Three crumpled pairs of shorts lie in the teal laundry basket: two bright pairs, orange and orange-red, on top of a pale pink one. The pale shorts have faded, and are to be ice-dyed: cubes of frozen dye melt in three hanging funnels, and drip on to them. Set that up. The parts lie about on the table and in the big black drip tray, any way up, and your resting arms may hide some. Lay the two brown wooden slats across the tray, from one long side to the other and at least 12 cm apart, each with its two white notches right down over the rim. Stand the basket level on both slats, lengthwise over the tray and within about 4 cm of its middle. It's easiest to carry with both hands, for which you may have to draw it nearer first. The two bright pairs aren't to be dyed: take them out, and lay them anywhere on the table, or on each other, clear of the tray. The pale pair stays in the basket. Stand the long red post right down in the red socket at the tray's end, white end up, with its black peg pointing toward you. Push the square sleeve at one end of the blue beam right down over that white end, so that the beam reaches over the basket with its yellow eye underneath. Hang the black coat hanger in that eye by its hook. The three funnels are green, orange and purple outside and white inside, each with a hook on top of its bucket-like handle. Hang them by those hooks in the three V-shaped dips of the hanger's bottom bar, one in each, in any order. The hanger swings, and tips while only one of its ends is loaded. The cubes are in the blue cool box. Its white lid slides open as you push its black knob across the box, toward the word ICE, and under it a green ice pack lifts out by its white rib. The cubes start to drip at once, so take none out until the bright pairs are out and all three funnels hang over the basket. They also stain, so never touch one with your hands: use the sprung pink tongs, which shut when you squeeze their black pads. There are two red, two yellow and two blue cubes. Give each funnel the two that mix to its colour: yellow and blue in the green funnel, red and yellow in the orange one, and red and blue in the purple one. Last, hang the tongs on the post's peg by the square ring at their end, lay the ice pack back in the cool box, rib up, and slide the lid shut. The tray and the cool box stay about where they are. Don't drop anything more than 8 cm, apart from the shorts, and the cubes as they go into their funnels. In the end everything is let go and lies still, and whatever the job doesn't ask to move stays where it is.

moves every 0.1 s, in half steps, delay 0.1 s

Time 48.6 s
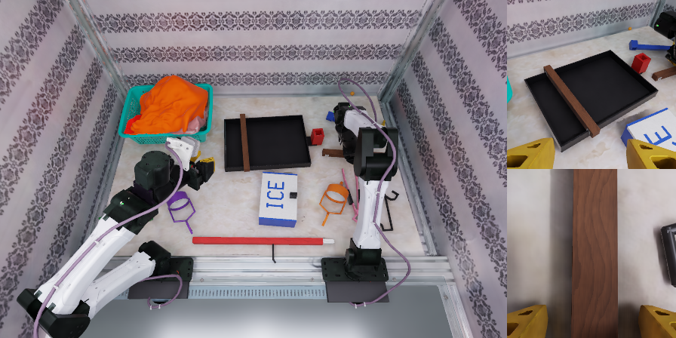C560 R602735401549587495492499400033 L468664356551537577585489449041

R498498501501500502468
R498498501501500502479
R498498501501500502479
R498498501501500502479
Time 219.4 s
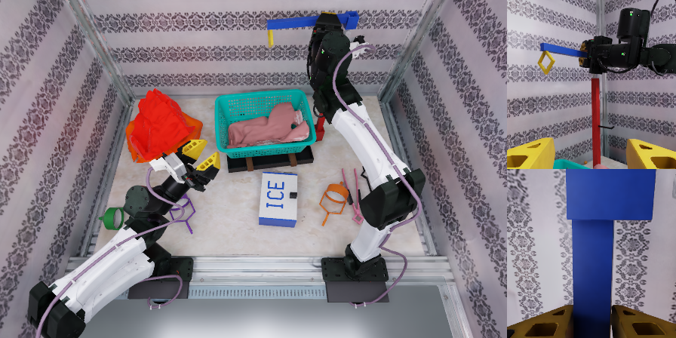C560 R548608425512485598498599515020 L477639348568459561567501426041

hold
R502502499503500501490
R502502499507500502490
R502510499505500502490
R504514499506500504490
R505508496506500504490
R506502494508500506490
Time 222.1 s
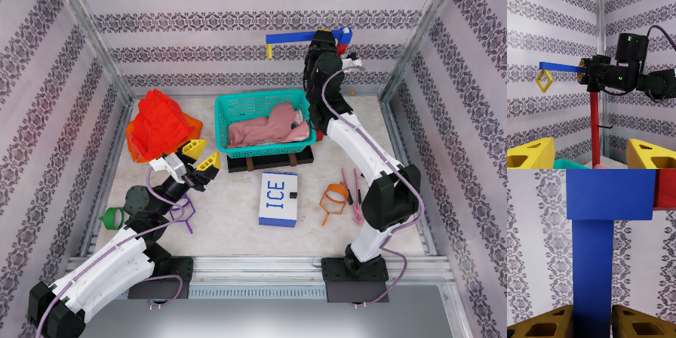C560 R548620426512482598495598519019 L477639348568459561567501426041

R506532492493500498490
R504532494492502496490
R505532496490502497490
R503532497490502497490
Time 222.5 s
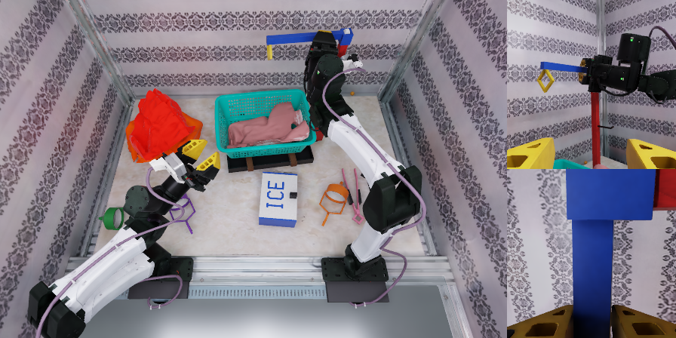C560 R548620426512481598495598519019 L477639348568459561567501426041

R503532497490500497490
R503532497490500497490
R504532499490502497490
R502532499490502497490
R501530504490502497490
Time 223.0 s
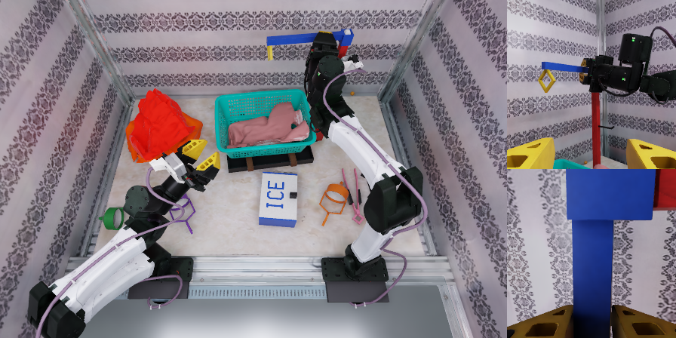C560 R548620425512481597495598520019 L477639348568459561567501426041

R501530504490502497490
R500530506490502497490
R500530506490500497490
R498530507489500500490
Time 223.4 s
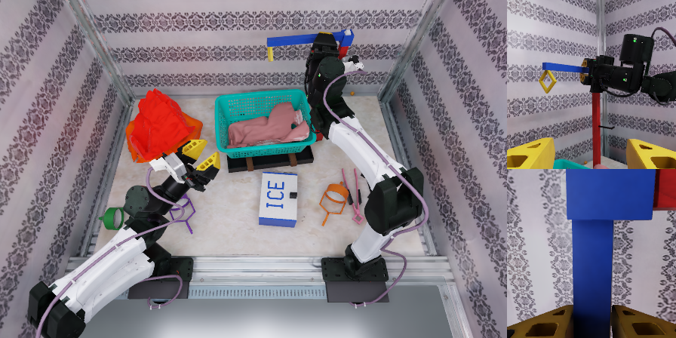C560 R548620424512481597495598520019 L477639348568459561567501426041

R501528508489502500490
R501528508489502500490
R501528508489502500490
R499512504496500501520
R500496500503500501520
R500494500503500501517
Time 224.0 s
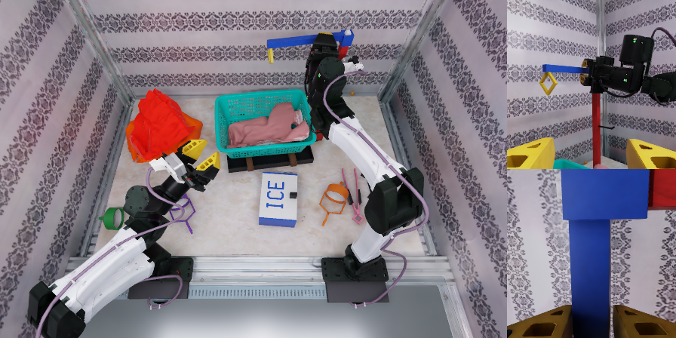C560 R548623425511484598495599517038 L477639348568459561567501426041

R503476497509502501500
R504474475511506500500
R507474455513508500500
R506480434511510500500
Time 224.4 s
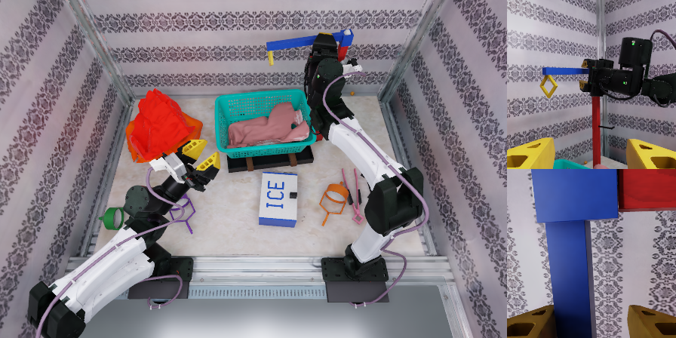C560 R548623424511483598495598517038 L477639348568459561567501426041

R504484422508510499500
R498492422505508496500
R493482422506504494500
R494466417509494488500
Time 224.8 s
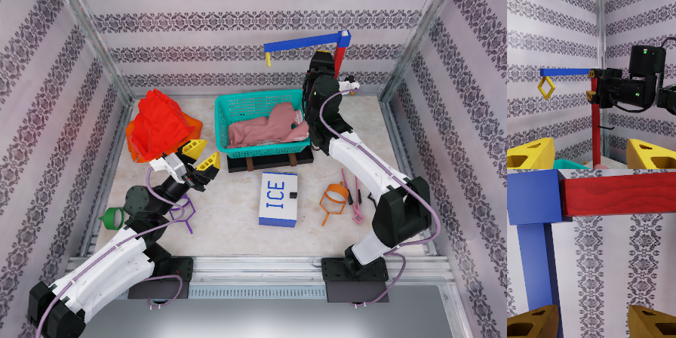C560 R547633416513490599497599510039 L477639348568459561567501426041

R491458414508486480500
R512468426501484474527
R523480441497480467527
R535494456491478463515
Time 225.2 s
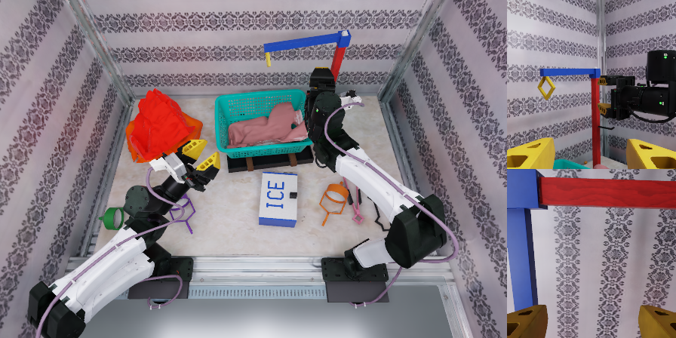C560 R548639405508498600506600502058 L477639348568459561567501426041

R546504467487478462500
R527484475496482472500
R519486476495478474500
R521492476493476473500
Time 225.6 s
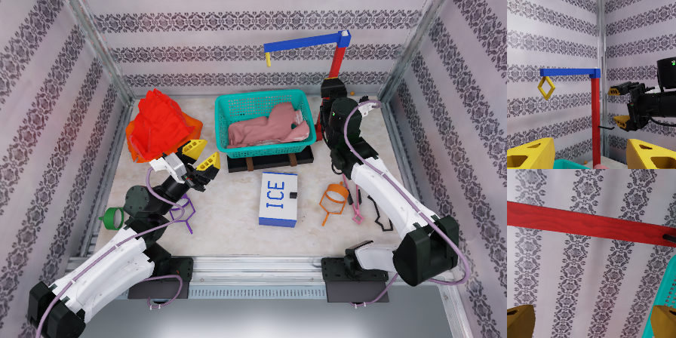C560 R556648401503513599520597486066 L477639348568459561567501426041

R517482477498480477500
R525484476498480477500
R523490475496474476500
R519480481499476479500
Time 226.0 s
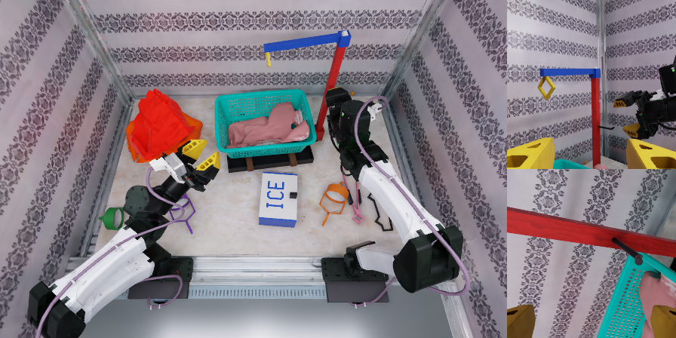C560 R562657398498528596530592474066 L477639348568459561567501426041

R523484481497476480500
R519488483496472478500
R514476486502474480500
R523480492501472478500
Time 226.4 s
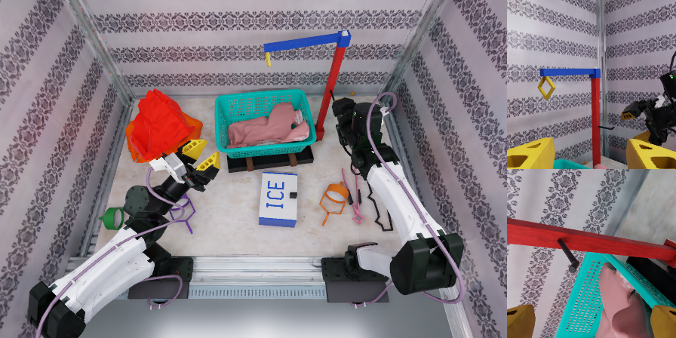C560 R570668395494545589538583460066 L477639348568459561567501426041

R522486496498468477500
R518474502504472482500
R522480513503468480500
R523486524501464478500
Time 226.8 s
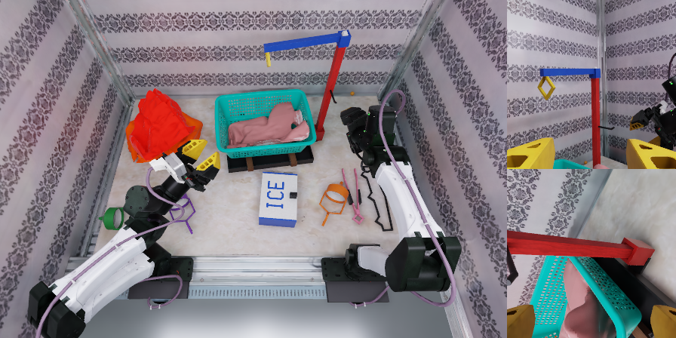C560 R576675391490557582545576453066 L477639348568459561567501426041

R526478531505466479500
R531476534507466478500
R531476534509462478500
R539480537509462478500
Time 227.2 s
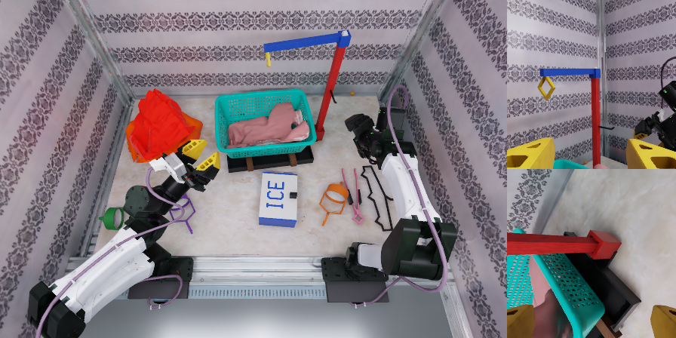C560 R583684391485568572552567447066 L477639348568459561567501426041

R542490528507462478500
R538496518507460478500
R539498514507458478500
R536500504507458478500
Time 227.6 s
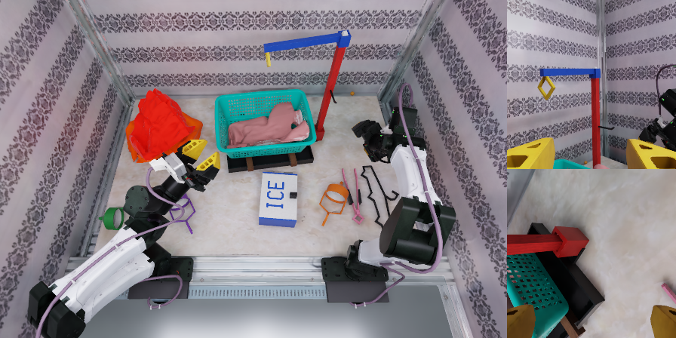C560 R592694388480577561560559445066 L477639348568459561567501426041

R532500495507456478500
R531502485506456481500
R530506477503458480500
R530512470501460478500
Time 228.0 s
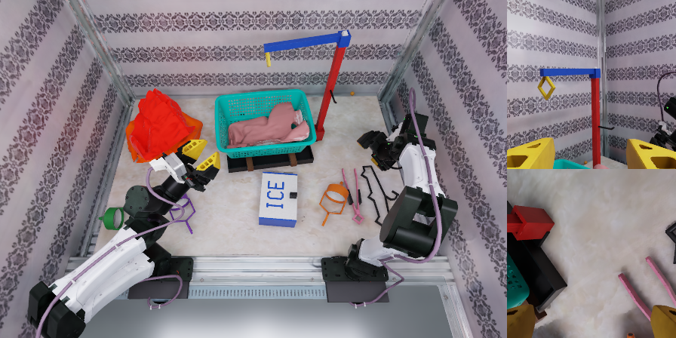C560 R598701381476583551569551448066 L477639348568459561567501426041

R529514468500462477500
R526520461498460477500
R527528450496460476500
R523520464498464477500
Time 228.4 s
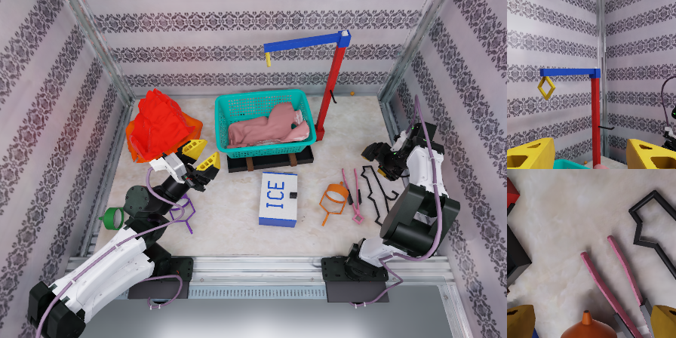C560 R601706372475588540577544453066 L477639348568459561567501426041

R527518463497462473500
R532514463497458469500
R538514459494456466500
R541512454492454465500
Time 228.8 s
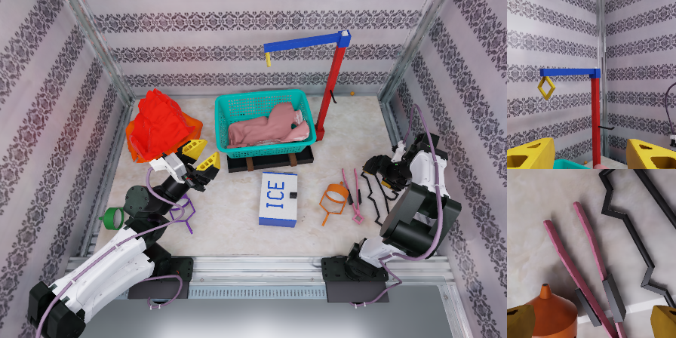C560 R604711362477593529585534461066 L477639348568459561567501426041

R542506457491452463500
R545504459489450464500
R544502461487450464500
R544498467488452466500
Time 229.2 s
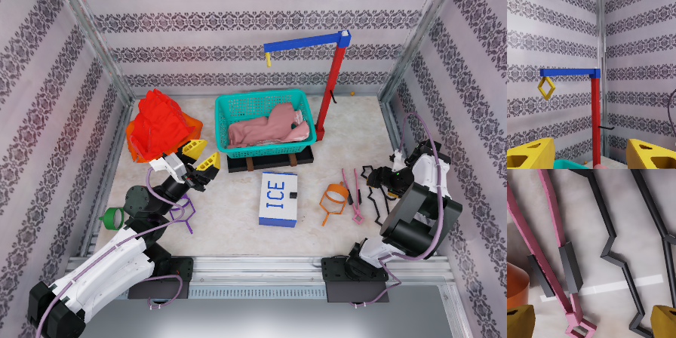C560 R607714355483597517593522472066 L477639348568459561567501426041

R538496476492458471500
R536492481493462475500
R533490486495466479500
R531488491497470480500
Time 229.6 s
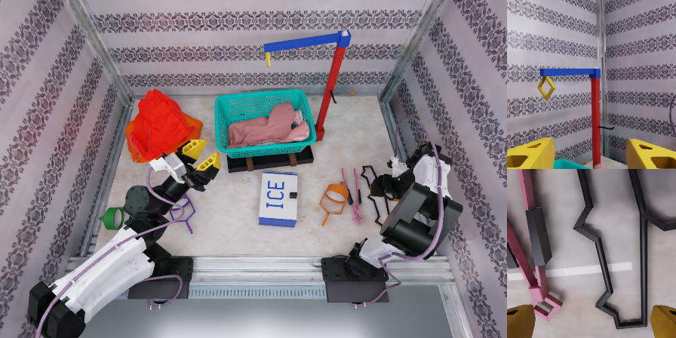C560 R610716348490599507598511485066 L477639348568459561567501426041

R530488496498472482500
R527488503501478485500
R524488502502478487500
R524488502502478487500
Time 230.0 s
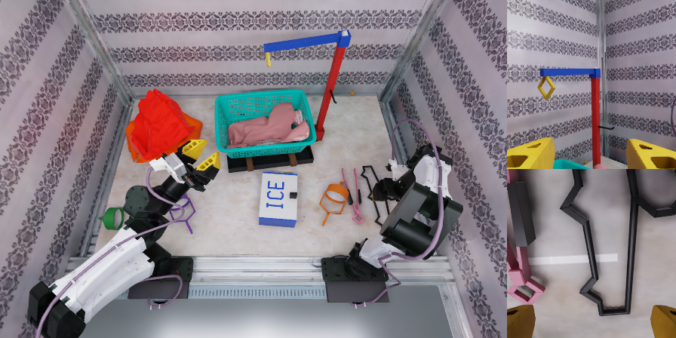C560 R612716345494600501600506493066 L477639348568459561567501426041

R525488499500478487500
R524488502500480487500
R522488507502484489500
R519488512505486490500
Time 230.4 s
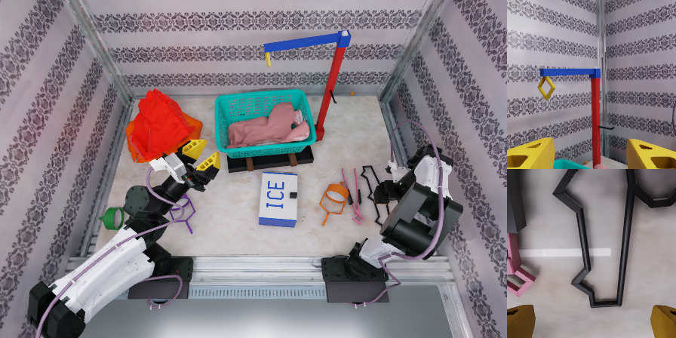C560 R613716343496600497600504497066 L477639348568459561567501426041

R518488515507488491500
R516488515508488493500
R517488517508488493500
R515488518508490493500
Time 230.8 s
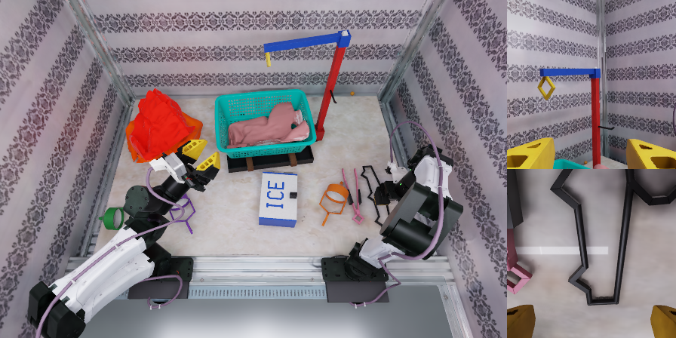C560 R613716343496600497600504499066 L477639348568459561567501426041

R515488518508492493500
R513488519508496493500
R513488519508498493500
R510488518509500495500
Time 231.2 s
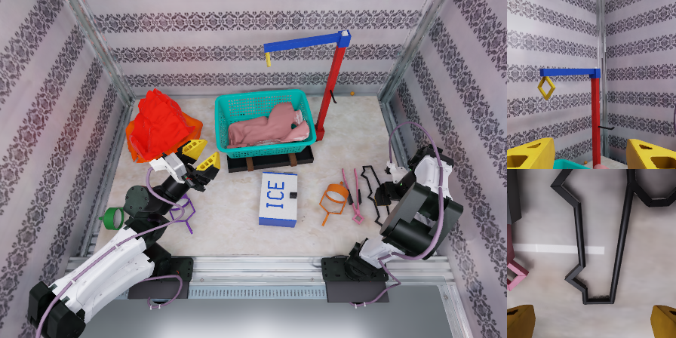C560 R614716343498600497600502503066 L477639348568459561567501426041

R509492514507500495500
R505494509
R502496506
R501496502
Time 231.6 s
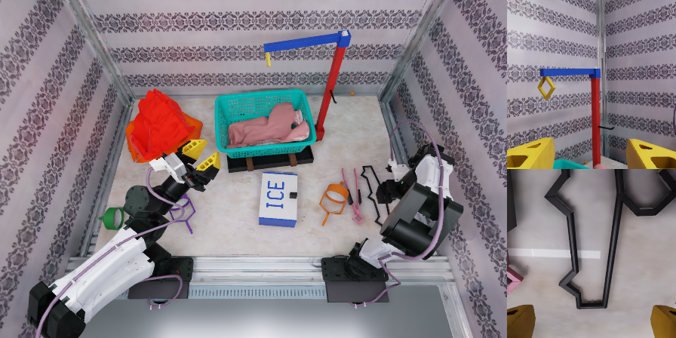C560 R615715345499600499600501503066 L477639348568459561567501426041

hold
hold
hold
hold
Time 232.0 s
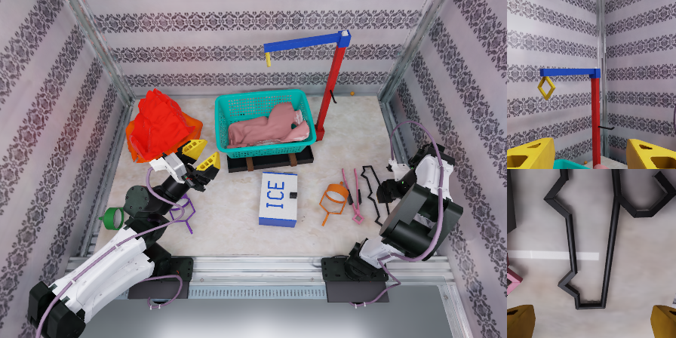C560 R615714345500600501600500503066 L477639348568459561567501426041

hold
R503526508502500499500
R507546513503500497500
R505550509
R503560503
R503564501496500501500
R500566500494500502500
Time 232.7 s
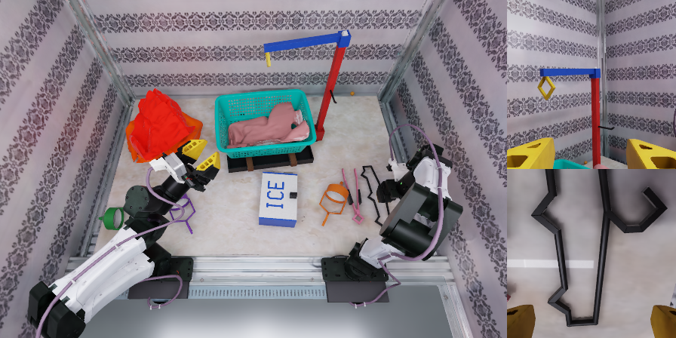C560 R617718348503600505600497503066 L477639348568459561567501426041

R496556495492500503500
R497550492492500503500
R495548491493500505500
R491552486491500505500
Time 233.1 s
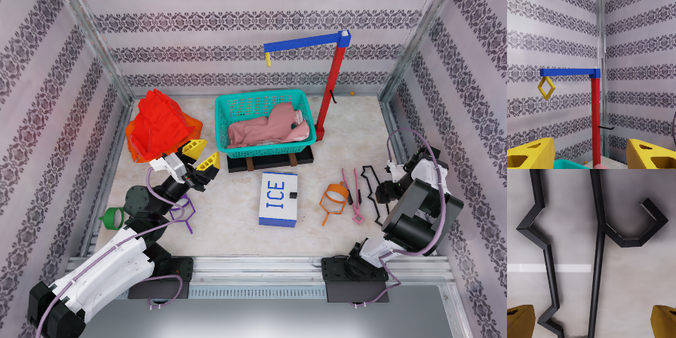C560 R619722349505600506600495503066 L477639348568459561567501426041

R490552484491500505500
R490550484491500505500
R491550486491500505500
R491544486489500506500
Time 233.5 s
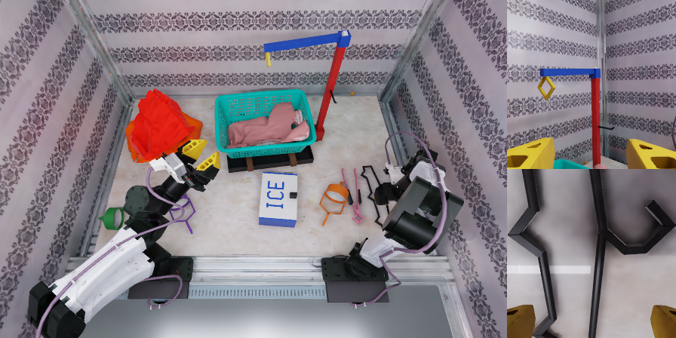C560 R619726349505600507600495503066 L477639348568459561567501426041

R488538485489500506500
R488534483489500506500
R487532481489500506500
R487532481489500506500
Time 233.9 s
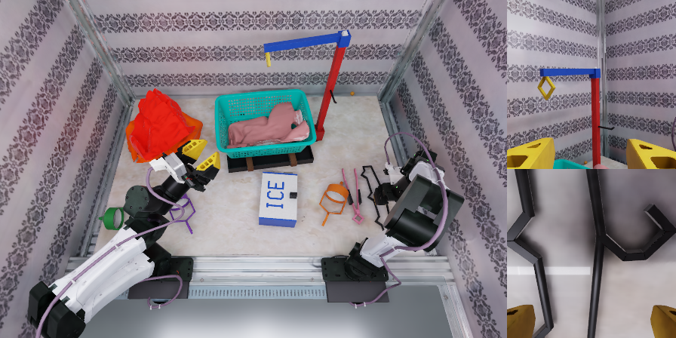C560 R619727350505600507600495503066 L477639348568459561567501426041

R486532479489500506500
R487526481491500505500
R492514490495500504500
R497504499
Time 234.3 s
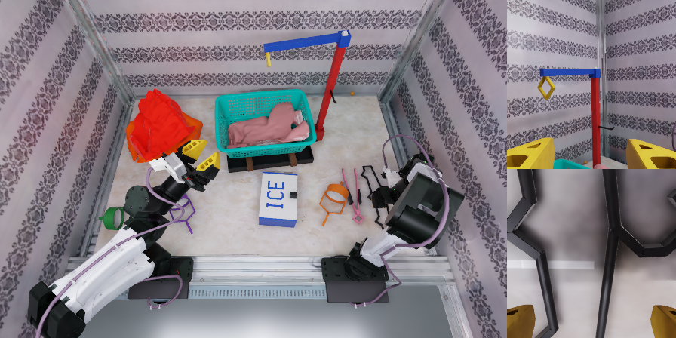C560 R617730347502600502600498504066 L477639348568459561567501426041

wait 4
R494504496499500503500
R489508493497500503500
R486510490495502504500
R485512488495502504500
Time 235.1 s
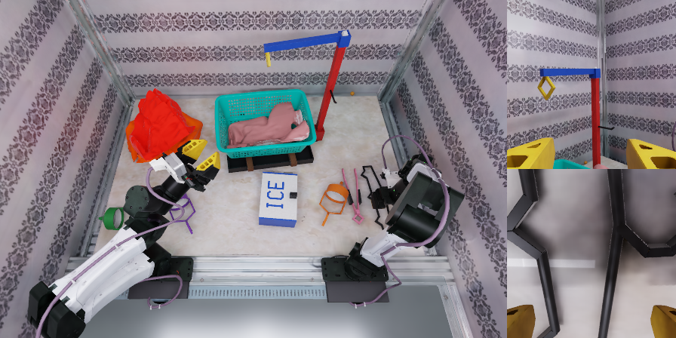C560 R617731347502600502600498504066 L477639348568459561567501426041

R488514489495502504500
R490516491497504503500
R493516492
R495512493
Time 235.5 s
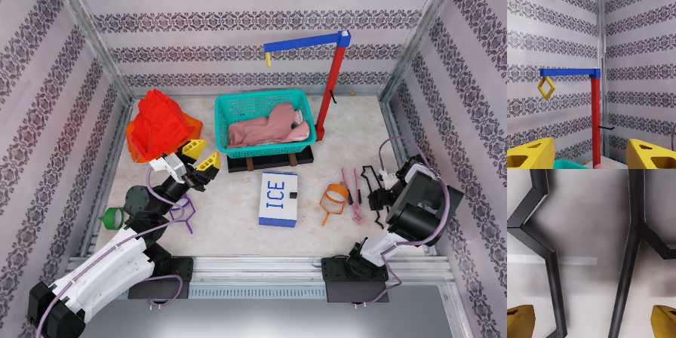C560 R615733346500600500600500505066 L477639348568459561567501426041

R497506497
hold
R497502499
R497502497
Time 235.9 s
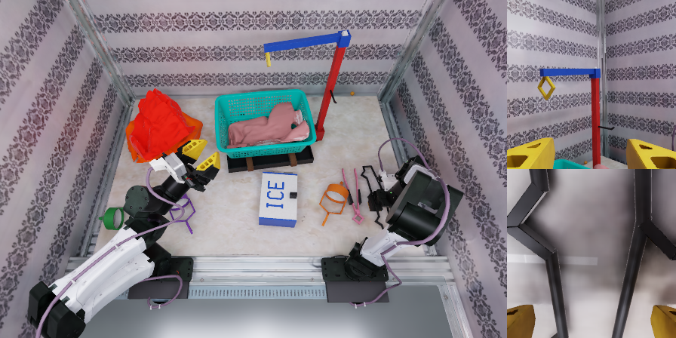C560 R615734346501600500600499505066 L477639348568459561567501426041

R497502497
R497502497
hold
hold
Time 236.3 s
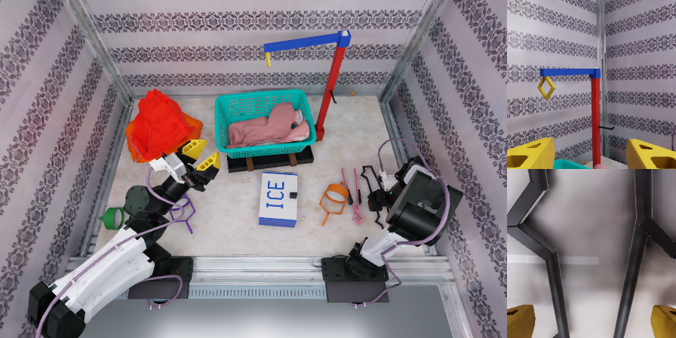C560 R615734346500600500600500503066 L477639348568459561567501426041

hold
hold
R503504503
R506508506504500499500
R507508508
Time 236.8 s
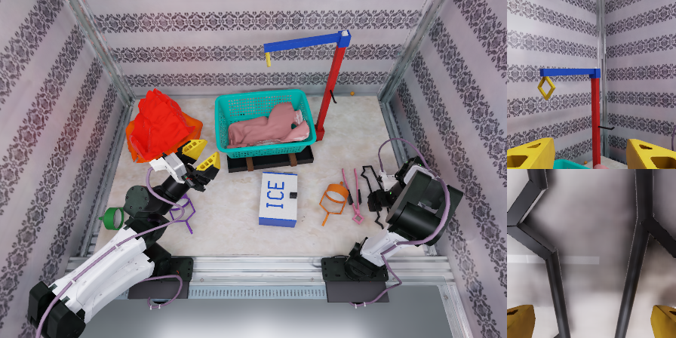C560 R615734346500600500600500503066 L477639348568459561567501426041

R507508508
R506510506
R504514505
R503514503
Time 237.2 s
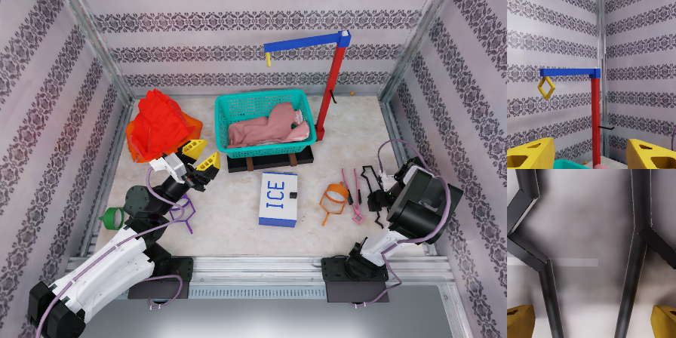C560 R616735346501600501600499503066 L477639348568459561567501426041

R502518499
R500500500
hold
R500498500
R502496499
R502494499
R503492501
R503490501
R503488501
R503486501
R503484501
R504484501
R504482501
R504480501
R503478501
R503478501502498499460
R503478501502500499460
R503478501502500499460
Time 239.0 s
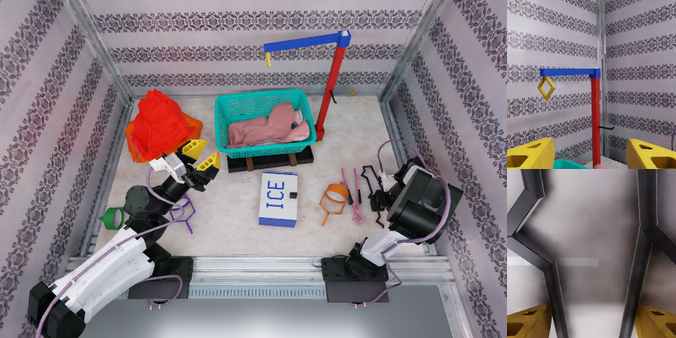C560 R616735346501600500600499503046 L477639348568459561567501426041

R503478501502498499460
R503478501502500499460
R505478502502500499460
R506480506
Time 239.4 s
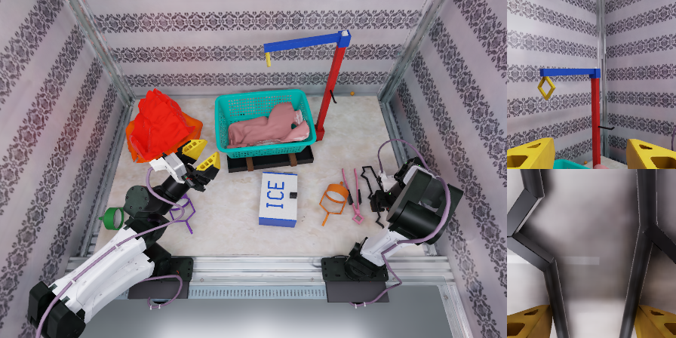C560 R615734345500600499600500503046 L477639348568459561567501426041

R507486508
R506494504
hold
hold
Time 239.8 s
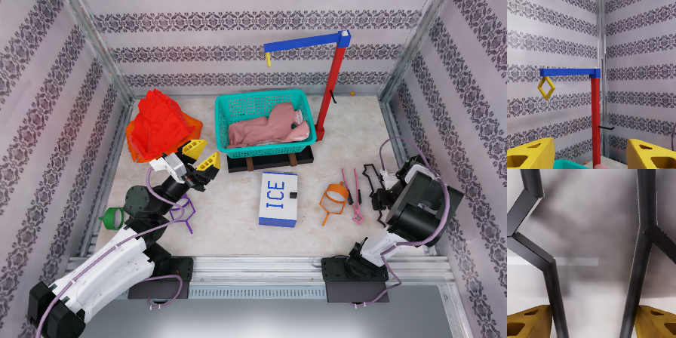C560 R616733346501600501600499502046 L477639348568459561567501426041

hold
hold
R492484490495498504490
R484468478489498506490
R484446480491498505490
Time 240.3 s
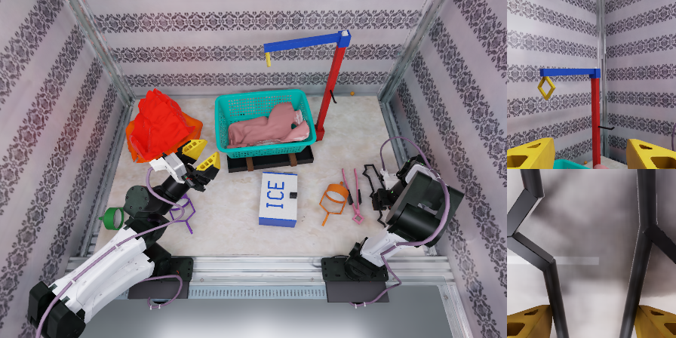C560 R616732346500600500600500502046 L477639348568459561567501426041

R487434481492496503490
R496430501502492495490
R502430518511486488490
R494434530519478481490
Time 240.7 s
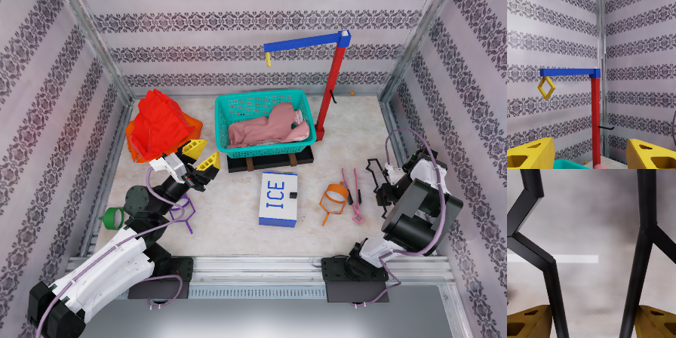C560 R616719347502600503600497503046 L477639348568459561567501426041

R482436540524472477490
R470442542525468474490
R469448545527468474490
R469456545529468473490
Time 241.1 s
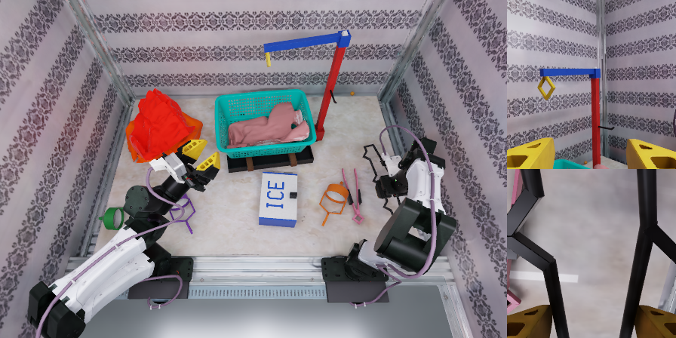C560 R612710352510598516598487515046 L477639348568459561567501426041

R467460544530468472490
R465464546534468471490
R466464548536468470490
R468458552538468470490
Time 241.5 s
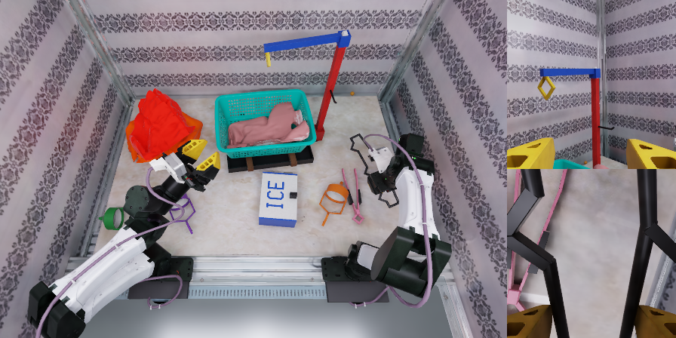C560 R603701357517592535591472531046 L477639348568459561567501426041

R467452556540470469490
R466444561542470468490
R465438561542472468490
R465432563544472467490
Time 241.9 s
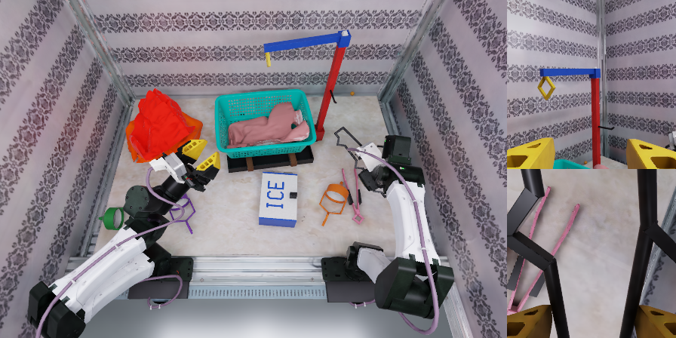C560 R595693362519583553580456540046 L477639348568459561567501426041

R464428566546474469490
R462424571548474468490
R459420576550476467490
R453414583551476469490
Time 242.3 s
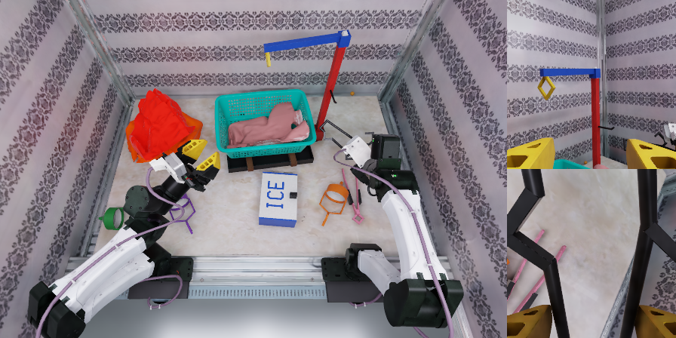C560 R588685367518572567568442544046 L477639348568459561567501426041

R449410584553478469490
R444406586555478470490
R437402590556478472490
R428404591556478472490
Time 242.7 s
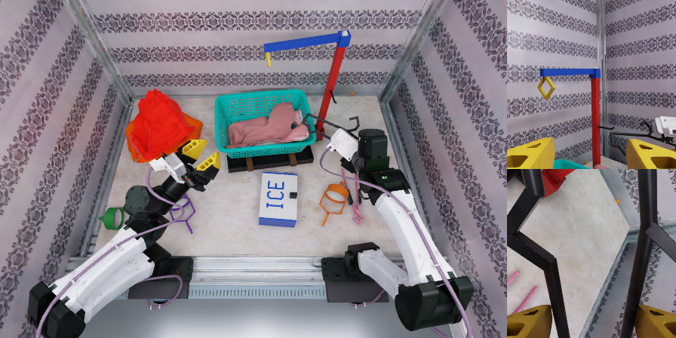C560 R576674376513554583549424542046 L477639348568459561567501426041

R424404591556478472490
R421402581555478476490
R424400572554480479490
R438408558550486484490
